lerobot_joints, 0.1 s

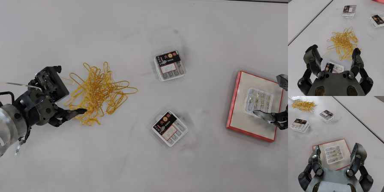R joints -63 -14 22 -102 -50 -7 -18, 373 -228 90, 60 68 -41, 78 -60 16, 101. L joints 59 -26 -18 -85 56 -14 26, 391 248 64, 55 -71 -43, -82 -55 -15, 101. Camera 152 200 883, 26 -15 -95, -4 -99 14
{"right_j1.pos": -63.2, "right_j2.pos": -13.7, "right_j3.pos": 22.2, "right_j4.pos": -101.7, "right_j5.pos": -49.8, "right_j6.pos": -6.8, "right_j7.pos": -18.3, "right_grip.pos": 84, "left_j1.pos": 58.6, "left_j2.pos": -25.6, "left_j3.pos": -18.5, "left_j4.pos": -85.0, "left_j5.pos": 55.8, "left_j6.pos": -13.9, "left_j7.pos": 25.6, "left_grip.pos": 84}

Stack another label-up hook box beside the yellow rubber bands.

{"right_j1.pos": -63.2, "right_j2.pos": -13.7, "right_j3.pos": 22.2, "right_j4.pos": -101.7, "right_j5.pos": -49.8, "right_j6.pos": -6.8, "right_j7.pos": -18.3, "right_grip.pos": 85, "left_j1.pos": 57.8, "left_j2.pos": -27.4, "left_j3.pos": -19.0, "left_j4.pos": -87.3, "left_j5.pos": 54.8, "left_j6.pos": -11.9, "left_j7.pos": 21.8, "left_grip.pos": 85}
